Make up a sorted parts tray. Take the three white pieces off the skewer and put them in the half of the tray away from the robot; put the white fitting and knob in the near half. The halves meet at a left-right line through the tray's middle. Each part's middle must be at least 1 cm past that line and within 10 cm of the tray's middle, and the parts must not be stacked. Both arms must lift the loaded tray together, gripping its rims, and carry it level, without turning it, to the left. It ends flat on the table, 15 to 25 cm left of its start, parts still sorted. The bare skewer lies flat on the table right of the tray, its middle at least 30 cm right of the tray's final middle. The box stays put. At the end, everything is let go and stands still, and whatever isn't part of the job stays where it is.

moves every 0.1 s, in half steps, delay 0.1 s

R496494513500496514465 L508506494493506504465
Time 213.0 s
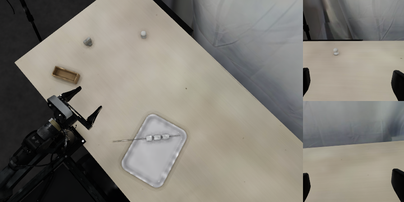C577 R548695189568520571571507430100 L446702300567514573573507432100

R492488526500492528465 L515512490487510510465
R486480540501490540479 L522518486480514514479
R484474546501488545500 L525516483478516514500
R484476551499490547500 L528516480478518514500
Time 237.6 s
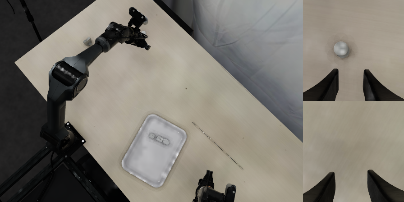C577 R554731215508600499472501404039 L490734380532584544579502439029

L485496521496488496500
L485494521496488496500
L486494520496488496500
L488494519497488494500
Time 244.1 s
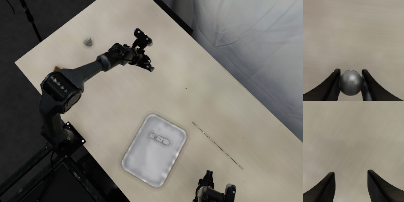C577 R554731215508600499472501404039 L496735352537585538573498432024

L512494419503510497490
L510494421503510497490
L510494421503512497490
L510494421501512499490
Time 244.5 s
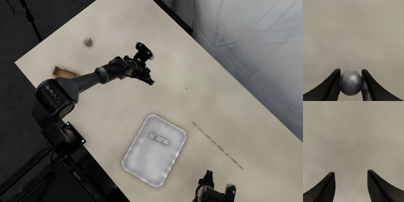C577 R554731215508600499472501404039 L497735339539585536569498428024

L512494419501510499490
L510496418500510497490
L510496418501510496490
L510496418501510496490
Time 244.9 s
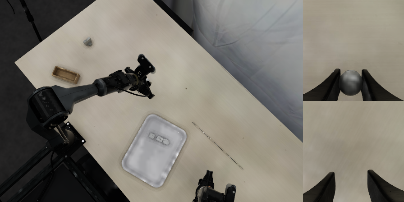C577 R554731215508600499472501404039 L498735323542585533564498423024

L512496419503510497490
L512496419501512499490
L510496418500512497490
L509496416500510497490
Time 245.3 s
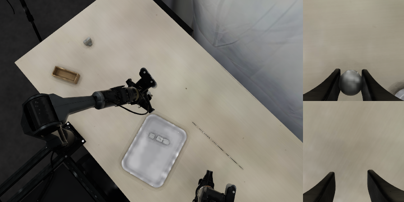C577 R554731215508600499472501404039 L499735309544585530558499419024

L509496416500510497490
L509496416501510499490
L507498418500510500490
L504500418500510500490
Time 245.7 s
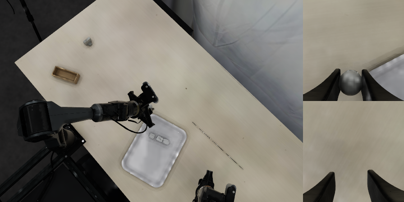C577 R554731215508600499472501404039 L502734294548584527552498415024

L500502419501508501490
L500502419501508501490
L502500421500508503490
L500500422500508503490
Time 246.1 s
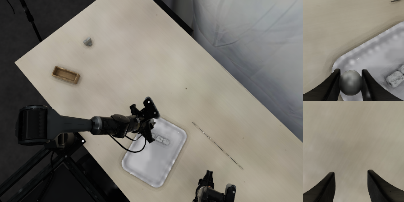C577 R554731215508600499472501404039 L503734279549584524547497412024

L500500422501508501490
L503500422501508501490
L503500422501508501490
L505502424503508503490
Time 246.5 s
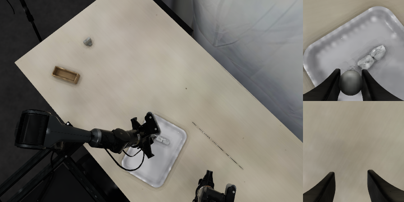C577 R554731215508600499472501404039 L503734267551584520542496409024

L507504424504508501490
L507504424504508501490
L509504422504508501490
L509508422501508501490
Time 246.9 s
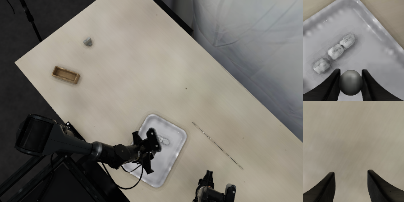C577 R554731215508600499472501404039 L504734251552584516535497406024

L509512425501508501490
L506510453
L505524472
L505538483504500501490
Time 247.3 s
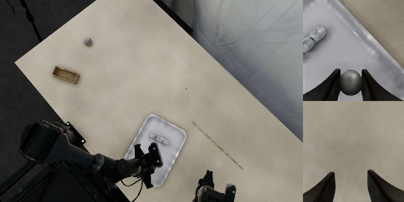C577 R554731215508600499472501404039 L505736240553584513531496405024

L505544483
L505530489
L504526493
L504526499
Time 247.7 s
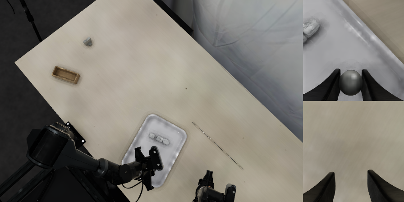C577 R554731215508600499472501404039 L505741239552584515531498405024

L503530500
L500530500
L499528501
L497526503
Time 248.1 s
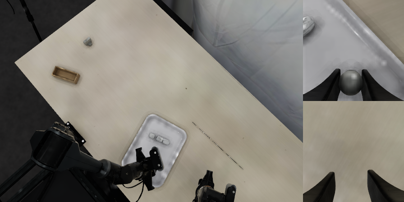C577 R554731215508600499472501404039 L506744238553583515531497405024

L497526503
L497524503
L497520503
L499514504
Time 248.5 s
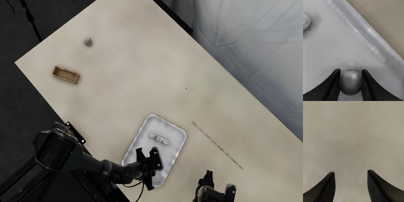C577 R554731215508600499472501404039 L506747238553584514531497405024

L497510506
L497508506
L496508504
L497508506
L497508506
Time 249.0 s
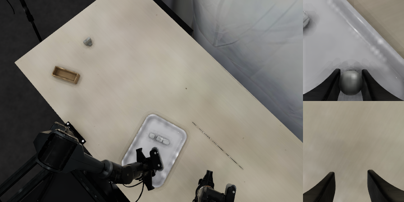C577 R554731215508600499472501404039 L506748238553584514530497405024

L499506504
L500502503
hold
hold
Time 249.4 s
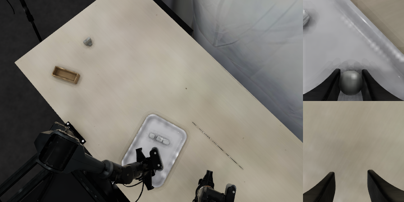C577 R554731215508600499472501404039 L505749238552584514530498405024

hold
L501500501501500501524
L500500500501500501524
L500500500500500500519
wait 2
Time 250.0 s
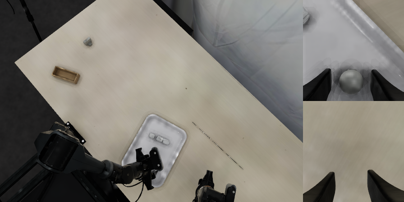C577 R554731215508600499472501404039 L505749238552584515530498405047

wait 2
L487476496
L474454492
L459436494
L448430497501498501500
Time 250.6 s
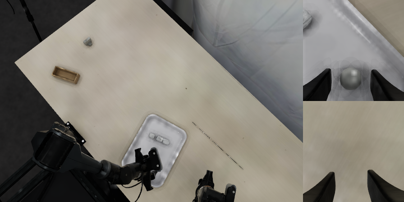C577 R554731215508600499472501404039 L503743237553584514531497405047

L442444519504494507500
L438458541506492511500
L442478560507488513500
L445490572506486514500
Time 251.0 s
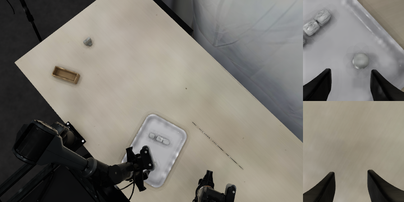C577 R554731215508600499472501404039 L495735241550585518534500406047

L449496579506484514500
L450498580506484514500
L452498579506486514500
L452498579504486513500
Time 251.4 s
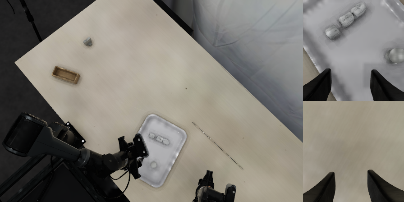C577 R554731215508600499472501404039 L488734254541587525543506410047

L450498577504486513500
L450498577504486513500
L450498577503486511500
L449498576502486513500
